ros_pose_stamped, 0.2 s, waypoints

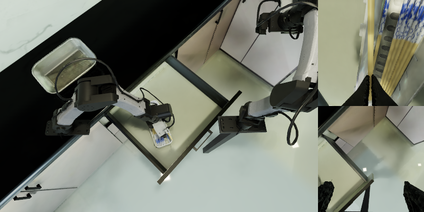R 277 -440 313, 45 2 -90, 0 -100 -2, 94. L 64 -21 -101, 13 -26 -96, -46 84 -29, 6. Camera -242 -26 894, 36 1 -93, -2 -100 -1
right_pose: {position: {x: 0.2770, y: -0.4399, z: 0.3127}, orientation: {x: -0.973, y: 0.002, z: -0.229, w: 0.012}}
right_gripper: {position: 0.0940}
left_pose: {position: {x: 0.0636, y: -0.0214, z: -0.1008}, orientation: {x: -0.245, y: 0.959, z: -0.142, w: 0.034}}
left_gripper: {position: 0.0057}

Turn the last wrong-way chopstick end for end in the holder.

right_pose: {position: {x: 0.2769, y: -0.4398, z: 0.3128}, orientation: {x: -0.973, y: 0.002, z: -0.229, w: 0.013}}
left_pose: {position: {x: 0.0631, y: -0.0180, z: -0.0775}, orientation: {x: -0.468, y: 0.881, z: -0.067, w: 0.030}}
left_gripper: {position: 0.0028}
